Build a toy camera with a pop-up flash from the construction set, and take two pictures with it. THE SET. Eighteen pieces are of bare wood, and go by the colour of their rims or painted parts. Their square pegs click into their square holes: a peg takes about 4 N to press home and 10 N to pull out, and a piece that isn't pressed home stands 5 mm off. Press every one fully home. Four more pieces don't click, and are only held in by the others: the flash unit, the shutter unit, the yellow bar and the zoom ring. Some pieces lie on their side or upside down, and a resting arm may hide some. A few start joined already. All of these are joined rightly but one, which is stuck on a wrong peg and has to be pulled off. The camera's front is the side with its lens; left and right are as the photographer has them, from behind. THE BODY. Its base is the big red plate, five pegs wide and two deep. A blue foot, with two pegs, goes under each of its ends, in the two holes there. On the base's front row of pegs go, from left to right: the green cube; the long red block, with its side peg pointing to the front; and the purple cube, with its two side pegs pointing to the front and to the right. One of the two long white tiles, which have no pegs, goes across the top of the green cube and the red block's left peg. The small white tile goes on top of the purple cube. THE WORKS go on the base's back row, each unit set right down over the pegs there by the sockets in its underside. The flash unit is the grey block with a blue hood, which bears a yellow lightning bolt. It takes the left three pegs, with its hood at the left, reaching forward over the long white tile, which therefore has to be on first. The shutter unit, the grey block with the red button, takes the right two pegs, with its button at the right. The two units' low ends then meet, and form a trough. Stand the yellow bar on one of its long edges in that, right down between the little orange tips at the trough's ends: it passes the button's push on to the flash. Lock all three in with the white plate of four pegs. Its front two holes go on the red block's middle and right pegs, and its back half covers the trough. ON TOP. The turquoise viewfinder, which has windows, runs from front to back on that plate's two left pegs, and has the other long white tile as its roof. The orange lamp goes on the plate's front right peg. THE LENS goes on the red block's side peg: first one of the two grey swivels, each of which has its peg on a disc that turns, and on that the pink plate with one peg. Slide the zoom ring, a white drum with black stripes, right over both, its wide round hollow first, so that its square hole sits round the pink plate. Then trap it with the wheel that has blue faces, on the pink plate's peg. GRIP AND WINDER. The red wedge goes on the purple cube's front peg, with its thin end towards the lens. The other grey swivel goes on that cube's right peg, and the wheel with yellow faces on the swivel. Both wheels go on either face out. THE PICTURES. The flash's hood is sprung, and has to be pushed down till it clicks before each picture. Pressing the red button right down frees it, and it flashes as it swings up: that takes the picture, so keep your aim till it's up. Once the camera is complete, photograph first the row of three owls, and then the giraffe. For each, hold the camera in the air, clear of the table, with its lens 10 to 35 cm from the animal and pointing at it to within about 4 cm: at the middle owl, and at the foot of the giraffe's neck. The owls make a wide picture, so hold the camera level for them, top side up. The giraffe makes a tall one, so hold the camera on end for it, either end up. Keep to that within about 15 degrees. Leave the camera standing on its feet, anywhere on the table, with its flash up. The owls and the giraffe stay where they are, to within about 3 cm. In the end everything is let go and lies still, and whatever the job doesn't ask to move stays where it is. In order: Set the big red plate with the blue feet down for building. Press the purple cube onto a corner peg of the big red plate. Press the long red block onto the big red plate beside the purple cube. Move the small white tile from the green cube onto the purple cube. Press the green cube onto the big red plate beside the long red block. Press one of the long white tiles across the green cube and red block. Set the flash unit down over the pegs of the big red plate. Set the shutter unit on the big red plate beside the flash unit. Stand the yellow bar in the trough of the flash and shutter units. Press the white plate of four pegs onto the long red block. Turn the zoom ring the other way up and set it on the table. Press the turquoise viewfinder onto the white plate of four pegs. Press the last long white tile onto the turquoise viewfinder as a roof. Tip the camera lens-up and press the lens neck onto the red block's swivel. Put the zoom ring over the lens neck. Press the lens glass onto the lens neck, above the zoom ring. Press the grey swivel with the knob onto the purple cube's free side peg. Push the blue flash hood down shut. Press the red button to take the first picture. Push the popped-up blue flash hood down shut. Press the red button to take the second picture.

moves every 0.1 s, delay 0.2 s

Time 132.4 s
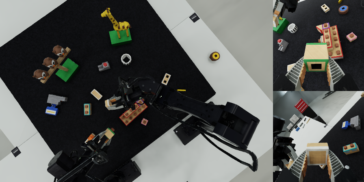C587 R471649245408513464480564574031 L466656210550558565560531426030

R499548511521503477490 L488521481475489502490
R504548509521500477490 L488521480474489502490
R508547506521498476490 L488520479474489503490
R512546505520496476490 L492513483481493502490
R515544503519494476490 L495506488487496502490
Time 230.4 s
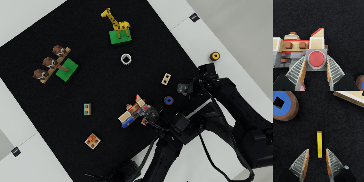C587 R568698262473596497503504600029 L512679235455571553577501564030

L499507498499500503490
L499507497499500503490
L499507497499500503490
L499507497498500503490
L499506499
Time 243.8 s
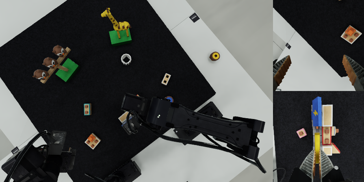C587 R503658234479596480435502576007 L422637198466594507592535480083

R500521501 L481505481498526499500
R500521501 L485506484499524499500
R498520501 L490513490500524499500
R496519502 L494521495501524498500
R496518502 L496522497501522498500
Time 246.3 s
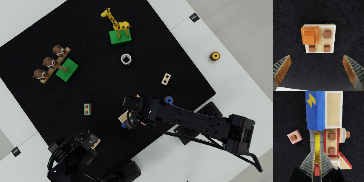C587 R502680234480596480435503576007 L434689188498600499576501434083

L506497508503500500500
L503495509503500500500
L502493509504500500500
L502493509504500500500
L502493509503500500500
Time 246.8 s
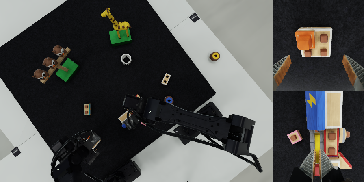C587 R502680234480596480435503576007 L436691188499600499576500435083

L502493508503500500500
L502493508503500501500
L500493506
L499494505
L499497502
hold
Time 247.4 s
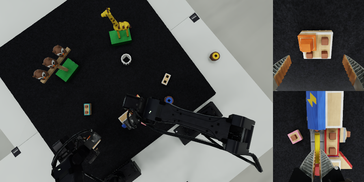C587 R502680234481596480435503576007 L437690190498600501576502435083

hold
hold
R501507500500500501494 L501508499
R503515501499500502494 L502516498
R501517501499500503494 L502524498
R495512503499500504494 L501528498
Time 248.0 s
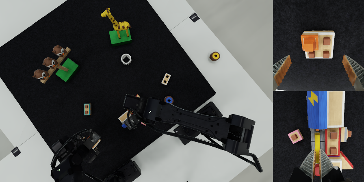C587 R503681233482596480435504576007 L436689190498600502576503435083

R490505502500500506494 L499526500
R490503502500500505494 L498519502
R493504501500500503494 L499516501
R493502501 L499516500
R494503501 L501518498
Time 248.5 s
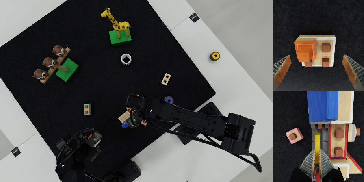C587 R505686234481596479436504576007 L437696190498600502576503435083

R495504500 L501518498
R496505500 L501517498
R496505500 L501517498
R496504500 L501514498
R496503500 L501511498
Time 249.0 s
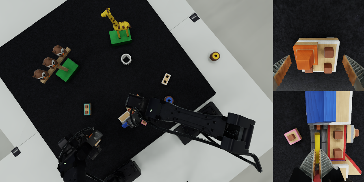C587 R504686234480596479436503576007 L436699190498600503576504435083

R496503500 L501509498
R496502500 L502508497
R496502500 L502509497
R497502500 L503509496
R497501500 L502507496
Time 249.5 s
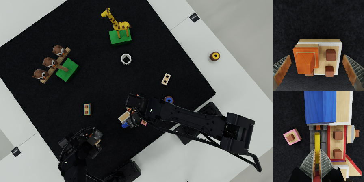C587 R504687234480596480436503576007 L436701191497600503576504435083

L501504498
hold
hold
hold
hold
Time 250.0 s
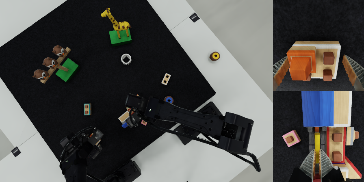C587 R503688234479596479436503576007 L437702190498600502576503435083

hold
R500502500 L500500499499500499460
R501504500500500498494 L500500499499500499460
R501506500 L500500499499500500477
R502506500 L500499499500500500479
R501503500 L500499499500500500479
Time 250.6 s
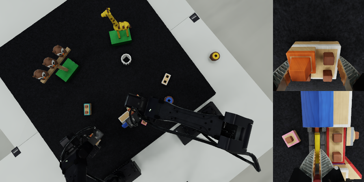C587 R503688234480596479436503576007 L437703190498600502576503435063

R501502500 L500499499500500500480
R501503500 L500495499
R501504500 L500492499
R501505500500500500494 L500489499
R501506500 L500487500
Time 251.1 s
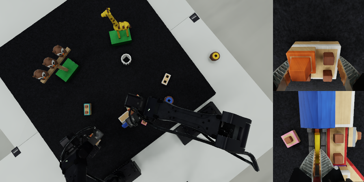C587 R503689234480596479436504576007 L437703190498600502576502435063

R501506500500500501494 L499484502
R500506500 L497483504
R501505500 L496484504
R501504501 L496488504
R502503501 L497490504
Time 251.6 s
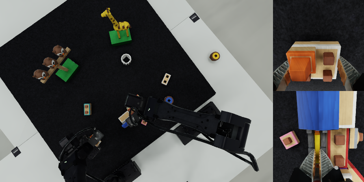C587 R503691234479595478436503576007 L438700189500600500576500435063

R502503501 L497491504
R502503501 L496491505502501502490
R502503501 L495491505503500502490
R502503501 L496493505502500502490
R503502501 L498496502
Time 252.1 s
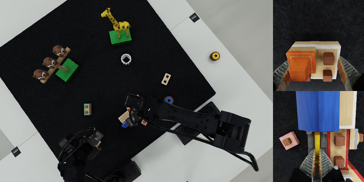C587 R503691233479595478435503576007 L438699189500600500576500435063

R502502501
R502502501
R502502501
R502502501
R502502501
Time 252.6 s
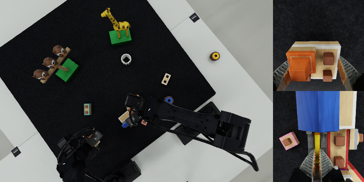C587 R503691233478595478435503576007 L437698190499600501576501435063

R502502501
R501501500501500500514
R500500500501500500511
R500500500501500500508
hold
R502489502
R504481503
R498472513501505500500
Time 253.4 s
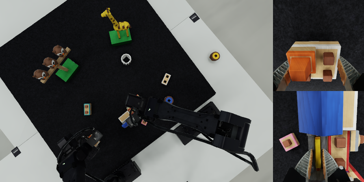C587 R502691233477595477435503576018 L437698190499600501576502435063

R492463524501510501500
R486459530501513503500
R482464533500515504540 L501489511501501500490
R480471533500516505540 L503479522
R481478532499517504540 L505472529501502501490
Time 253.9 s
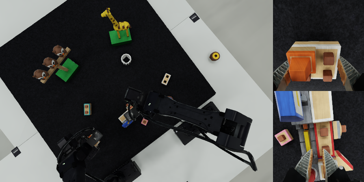C587 R501685241476595480442502581027 L437697190499600501576502435063

R482484533499517503521 L510473529
R481486535499517504510 L515478524497500498490
R481486536499517505500 L517482522496500497490
R481487538499517506500 L520484523496499497490
R480488540500518507500 L522484523496499497490
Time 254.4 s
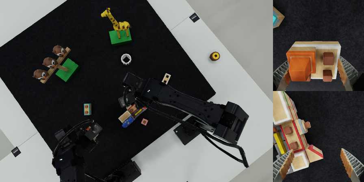C587 R496681255469594486460501592077 L438685204495600507572508431063

R479488540500517507500 L522485523497499497490
R479489541500517508500 L523485523497499498490
R479489543500517508500 L525486522497499498490
R481490544501517509500 L527487522497499498490
R482491545501517509500 L529488521497499498490
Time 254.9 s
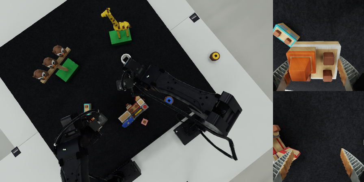C587 R494682270465593491481502598077 L446675217496600508569509428063

R483492546501517509500 L530489520497498498490
R483492547501517509500 L530490519497498498490
R484494547501517510500 L532490518497498498490
R485496546501516510500 L533491517497499499490
R486497545501516510500 L534492515497499499490
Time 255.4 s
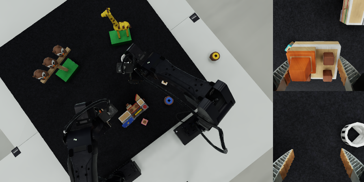C587 R493686287460592499503502600077 L458667228497599510566510426063

R485499541502513510500 L536493513496499499490
R484500536502511509500 L537493511496498499490
R484500532502510509500 L537494510496498499490
R483500525503507509500 L538495507496499499490
R483500520503505508500 L539497504496499499490
